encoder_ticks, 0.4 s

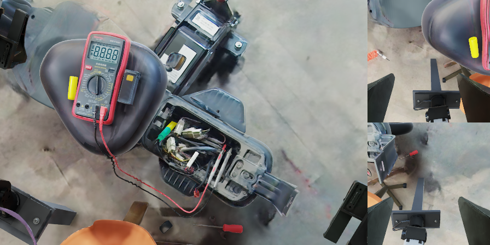R joints -11 86 110 -88 -4 -10, 271 -356 307, 45 -1 -89, 0 -100 1, 87. L joints 11 86 111 -87 5 9, 276 355 314, 48 1 -88, 1 -100 0, 87. Camera 131 -101 993, 24 13 -96, 46 -89 0
1921,3021,3300,1047,1998,1932,87,2177,3023,3314,1055,2108,2155,87

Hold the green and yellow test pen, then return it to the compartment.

2024,3027,3282,1063,2025,2033,82,2167,2949,3209,1140,2110,2136,87
